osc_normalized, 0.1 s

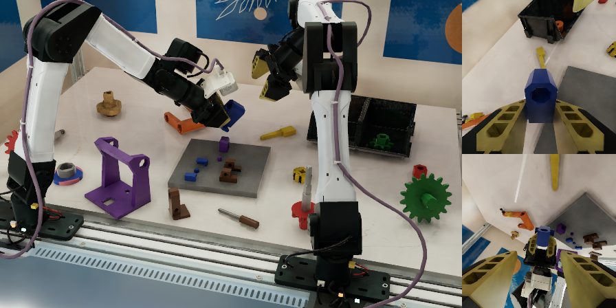R 438 -62 162, 1 61 -79, -80 -46 -37, 62. L 411 17 86, 51 -59 -63, -84 -50 -21, 30. Camera -816 -344 756, 82 23 -52, 27 -96 0

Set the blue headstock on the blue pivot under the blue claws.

[-0.002, 0.010, -0.013, -0.004, 0.002, -0.002, -0.32, 0.003, -0.003, 0.003, 0.001, -0.010, -0.006, 1.00]
